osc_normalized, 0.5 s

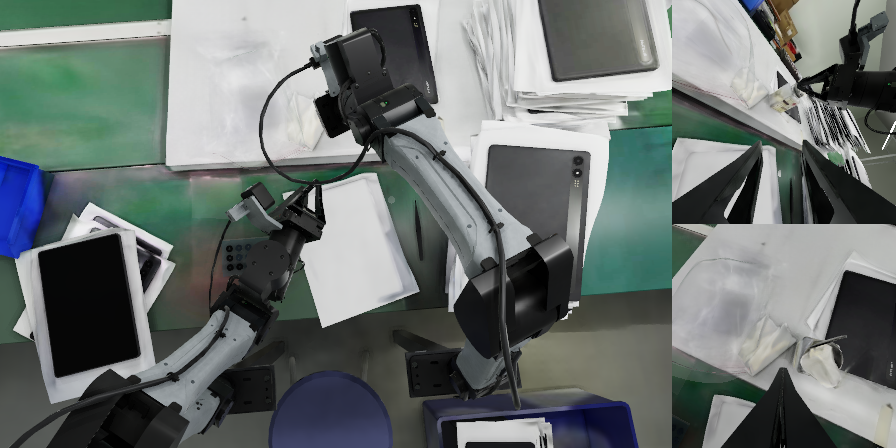R 489 -28 149, 55 23 -80, 39 -92 0, 0. L 339 33 125, 89 -39 -23, -4 -58 82, 42. Camera 145 1 766, 20 -2 -98, -8 -100 0

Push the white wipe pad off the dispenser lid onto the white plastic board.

[0.043, 0.018, 0.003, 0.000, 0.000, 0.000, 1.00, 0.000, -0.001, 0.006, 0.000, 0.000, 0.000, 0.14]
